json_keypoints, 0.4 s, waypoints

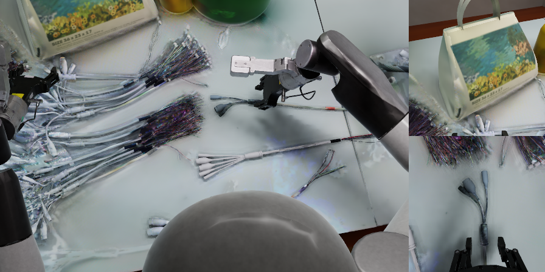R 450 -189 62, 10 35 -93, 96 -27 0, 41. L 570 334 170, 79 -19 -58, -26 -97 -4, 69. Camera 108 23 1088, 25 -5 -97, -19 -98 0
{"right": {"points": [437.8, -231.3, 173.8, 420.4, -180.7, 62.2, 478.9, -197.1, 62.1]}, "left": {"points": [474.6, 357.1, 239.4, 558.0, 291.2, 168.0, 581.2, 377.5, 171.5]}}

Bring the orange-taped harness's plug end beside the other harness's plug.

{"right": {"points": [441.3, -229.5, 128.5, 426.4, -182.3, 16.0, 478.0, -196.8, 15.8]}}
